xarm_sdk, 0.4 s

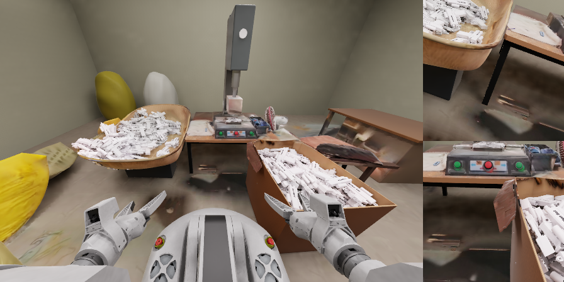R 200 -257 153, 92 1 -39, 2 -100 1, 119. L 196 258 141, 91 -1 -41, 12 -94 31, 119. Base. Camera -127 25 581, 87 -1 -49, -1 -100 1
right.set_servo_cartesian([200.4, -256.7, 153.4, 178.5, -66.9, 2.5])
right.set_gripper_position(842)
left.set_servo_cartesian([196.4, 258.1, 141.2, 143.0, -59.5, 40.3])
left.set_gripper_position(840)
base.move(0.0, 0.0, 0.0)

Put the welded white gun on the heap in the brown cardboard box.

base.move(18.6, 0.1, 0.0)
